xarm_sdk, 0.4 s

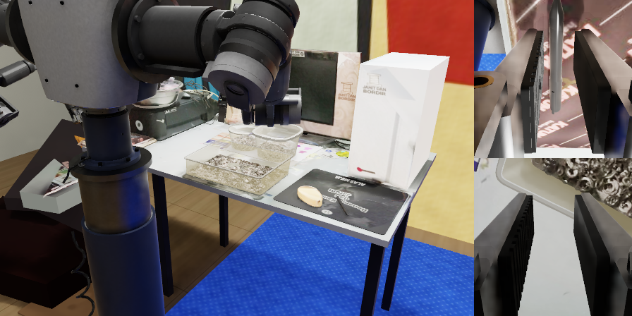R 478 16 171, 9 23 -97, -89 -41 -18, 20. L 343 545 50, 1 -47 -88, 100 3 0, 15. Camera -541 -698 539, 78 50 -39, 54 -84 0
right.set_servo_cartesian([478.1, 16.2, 170.6, -169.6, 9.7, -63.5])
right.set_gripper_position(229)
left.set_servo_cartesian([343.3, 545.0, 50.0, -179.9, 28.1, 91.7])
left.set_gripper_position(171)

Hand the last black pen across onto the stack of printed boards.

right.set_servo_cartesian([478.1, 16.3, 170.6, -169.6, 9.7, -63.5])
right.set_gripper_position(246)
left.set_servo_cartesian([344.7, 549.3, 74.0, -180.3, 27.9, 91.6])
left.set_gripper_position(361)
